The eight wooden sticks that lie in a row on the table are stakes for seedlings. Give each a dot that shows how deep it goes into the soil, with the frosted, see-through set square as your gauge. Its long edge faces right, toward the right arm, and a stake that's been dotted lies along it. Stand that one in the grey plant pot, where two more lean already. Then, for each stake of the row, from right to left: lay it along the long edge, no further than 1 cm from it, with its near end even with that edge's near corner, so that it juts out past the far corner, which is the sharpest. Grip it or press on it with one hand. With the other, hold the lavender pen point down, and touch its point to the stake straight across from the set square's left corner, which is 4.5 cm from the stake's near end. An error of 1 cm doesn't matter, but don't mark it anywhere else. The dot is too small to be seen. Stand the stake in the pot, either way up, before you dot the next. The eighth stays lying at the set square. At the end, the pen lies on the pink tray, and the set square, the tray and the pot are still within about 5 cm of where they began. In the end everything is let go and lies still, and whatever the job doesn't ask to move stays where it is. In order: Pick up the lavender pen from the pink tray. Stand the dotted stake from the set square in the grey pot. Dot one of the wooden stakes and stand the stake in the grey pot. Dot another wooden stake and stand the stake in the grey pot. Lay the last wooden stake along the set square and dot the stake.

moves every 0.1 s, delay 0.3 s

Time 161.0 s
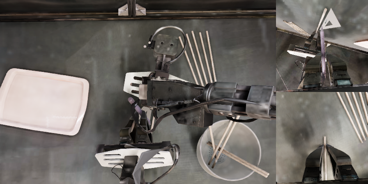C573 R514676309506593536598501481003 L502656288513550586405531497008

L501504499
L500504499
L500503500
L500503499
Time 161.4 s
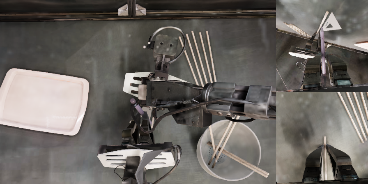C573 R514676309506593536598501481003 L502657288513550586405530497008

L499502500
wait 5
L499503500
L499506500500500501492
L499506500
L499503500
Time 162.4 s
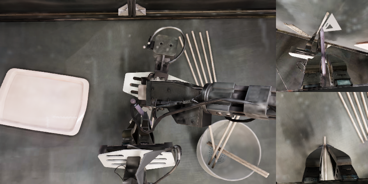C573 R513677309506593536598501481003 L502658288513550586405531497008

L499502500
L499503500
L499503499
L499503499
L499503500
L499503499
hold
hold
L498502500
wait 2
L500496500500500499492
L501490500500500498492
R505490500 L495484500500500499492
R509480500 L488478500500500501492
R509465499501500500497 L484477499
R509455498502499500497 L484477499501501497492
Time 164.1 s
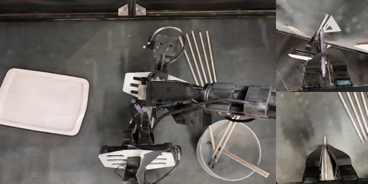C573 R513677309506593536598501481003 L502659288513549586405530497008

R508456498503499499497 L485480496501501496492
R507455496507500498497 L490483495501501496492
R506453494511500498497 L494485495501502497492
R503452493513500498497 L496485496501502497492
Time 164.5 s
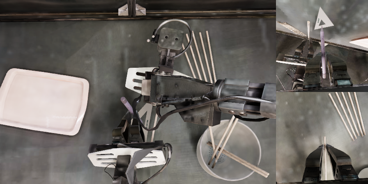C573 R516667308507593536598500479003 L496656289511550586404528496008

R503451493516500498497 L498486497500501497492
R505451494517501497497 L501486497500501497492
R504455494516500498497 L502487497501502497492
R507456493516500497497 L502487498501502497492
